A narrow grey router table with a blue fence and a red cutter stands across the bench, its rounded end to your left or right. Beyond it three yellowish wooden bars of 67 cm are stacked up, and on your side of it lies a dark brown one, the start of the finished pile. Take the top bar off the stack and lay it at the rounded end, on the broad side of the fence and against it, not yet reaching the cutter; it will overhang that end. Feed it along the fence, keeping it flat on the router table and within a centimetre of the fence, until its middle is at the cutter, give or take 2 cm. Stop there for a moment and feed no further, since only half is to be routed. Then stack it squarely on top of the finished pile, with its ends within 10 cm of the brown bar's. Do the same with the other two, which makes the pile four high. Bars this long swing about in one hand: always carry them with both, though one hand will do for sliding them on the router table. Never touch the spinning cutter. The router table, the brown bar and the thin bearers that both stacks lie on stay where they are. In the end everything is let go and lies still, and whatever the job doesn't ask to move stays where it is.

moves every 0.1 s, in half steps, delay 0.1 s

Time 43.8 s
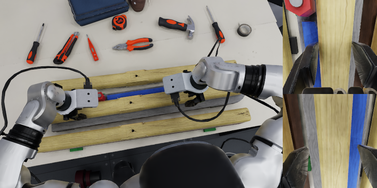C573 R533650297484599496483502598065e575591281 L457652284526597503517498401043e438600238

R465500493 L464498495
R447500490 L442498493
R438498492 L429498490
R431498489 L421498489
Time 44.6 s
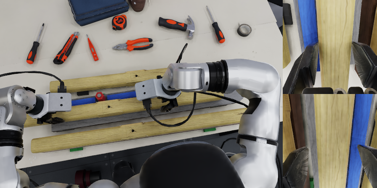C573 R512651292484599495481502598065e556595288 L436652280526596502516497401043e438602237

R442500495 L429498488
R460502498 L443498489
R471502501 L455496489
R487502504e488486498 L471498492502494500490
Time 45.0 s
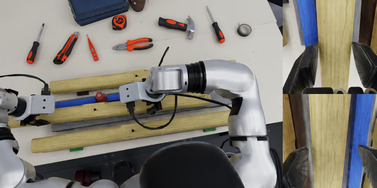C573 R504652291484599495482502598065e548596288 L427652279526597501514497401043e438604241

R493500503e494482497 L485498495
L493498497
L496498497
L498498500
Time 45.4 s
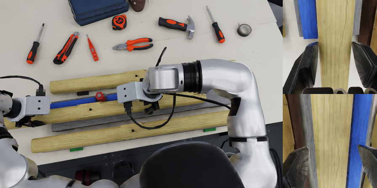C573 R503652291484599495482502598065e546594288 L426652278526597502515498401043e439605242

L498498500
hold
hold
hold
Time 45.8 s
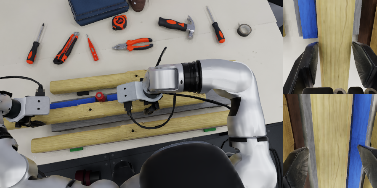C573 R503652291484599496483502598065e546594288 L425652278526597502516498401043e439605242

hold
R499500504500500500486 L498498500502498500490
R499500506500500500486 L498498500502496500490
R499500506502498500460
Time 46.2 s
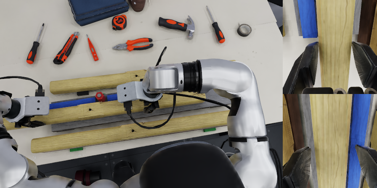C573 R503652291484599495483502598056e546594288 L425652278526597502516498401043e439605242

R499500506502498500460
R499500506504498501460
R499500504504500501460
R499500504504500501460
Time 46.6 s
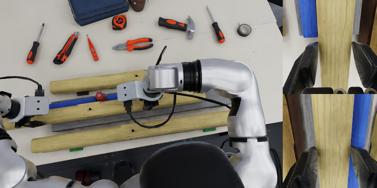C573 R503652291484599495483503598043e546594288 L425652278526597503516499401043e439605241

hold
hold
hold
hold
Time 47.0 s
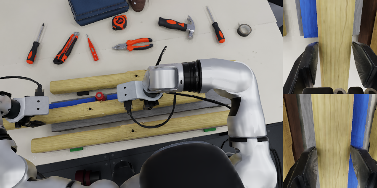C573 R503652292484599496483501598043e546594288 L425652278526596503517499401043e438604241

R498494500 L500494498
R500488498 L500488498
R501464494 L503464496
R503442493 L503442494
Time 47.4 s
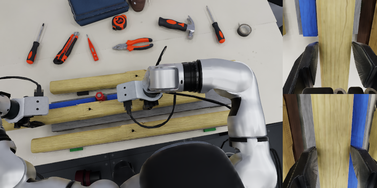C573 R502651292483599497482500598043e547592288 L425649278526597504518499402043e439602240

R516432491 L518438493
R531434490494500499490 L531452490492502498490
R557456481492500498490e554454484 L558476483490504498490
R578474478494500497490e573466482 L578492478490504500490
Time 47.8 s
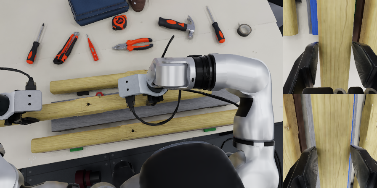C573 R506640293483598499483498598043e551586286 L428637279526596507518502402043e439594237

R596494456493500497490 L597512460489506502490
R607504443495500495490 L606512456491508504490
R603504430 L604508447495508505490
R599504430 L600504448497508507490
